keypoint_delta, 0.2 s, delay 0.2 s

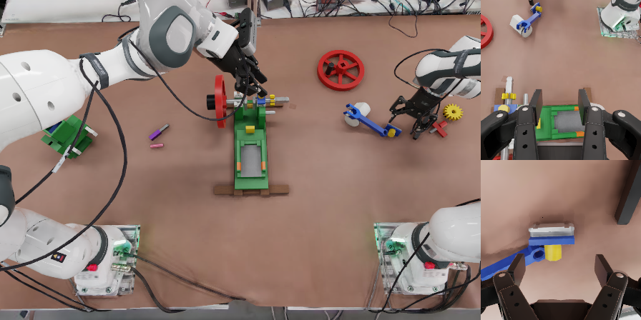R 567 986 466, -22 92 -33, 82 -1 -57, 78. L 39 660 435, 63 76 -17, -4 -18 -98, 43. Camera 1042, -3 94 33, 100 3 0

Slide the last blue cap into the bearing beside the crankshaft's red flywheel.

R494509518505501496502503507 L529515505497494484508496492
